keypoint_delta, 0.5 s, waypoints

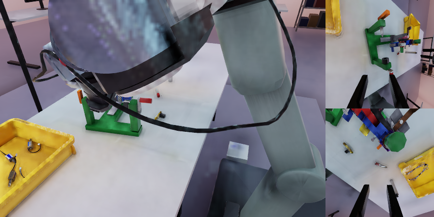R -56 330 930, 4 100 9, -54 -6 84, 34. L -164 331 569, -1 79 61, 31 -58 76, 43. Camera 538, 0 54 84, 100 1 0

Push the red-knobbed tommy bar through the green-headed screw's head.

R522573489516497549483498498 L500500500501498503499503497
